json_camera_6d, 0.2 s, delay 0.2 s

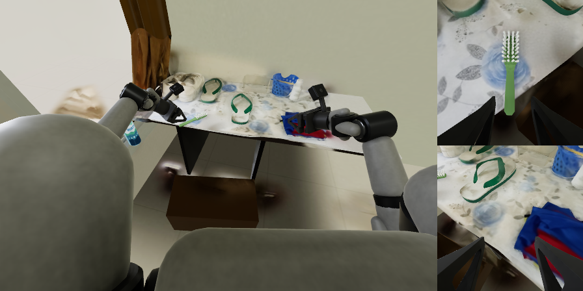R 291 -98 616, -34 -19 92, 91 -30 28, 65. L -160 -124 719, 53 22 82, 63 54 -56, 45. Base. Camera 482, 0 -69 -72
{"right": {"position": [0.291, -0.098, 0.616], "rotation": [-0.218, -0.936, -0.275, 0.913, -0.295, 0.280], "gripper": 0.065}, "left": {"position": [-0.160, -0.124, 0.719], "rotation": [0.569, -0.809, -0.148, 0.628, 0.544, -0.557], "gripper": 0.045}, "base": [0.000, 0.000, 0.000]}

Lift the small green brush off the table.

{"right": {"position": [0.291, -0.098, 0.616], "rotation": [-0.218, -0.936, -0.275, 0.913, -0.295, 0.280], "gripper": 0.065}, "left": {"position": [-0.161, -0.120, 0.726], "rotation": [0.570, -0.805, -0.161, 0.616, 0.549, -0.565], "gripper": 0.045}, "base": [0.000, 0.000, 0.000]}
